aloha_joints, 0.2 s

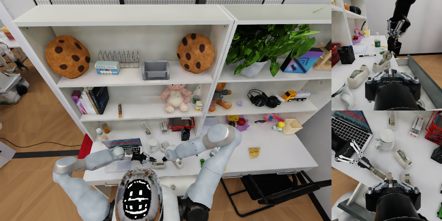R joints -114 -64 59 128 147 -12 30, 377 -107 160, 28 12 -95, 49 -87 4, 11. L joints -4 -41 80 -91 -59 -19 39, 386 -23 120, -8 -93 -35, -100 8 1, 10. Camera -108 -64 1288, 65 -4 -75, -4 -100 2
[-0.068, -0.709, 1.401, -1.587, -1.030, -0.338, 0.674, 0.10, -1.990, -1.124, 1.035, 2.240, 2.564, -0.202, 0.519, 0.11]

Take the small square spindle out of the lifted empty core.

[-0.063, -0.738, 1.385, -1.571, -1.051, -0.364, 0.687, 0.11, -1.991, -1.096, 1.074, 2.273, 2.701, -0.116, 0.629, 0.00]
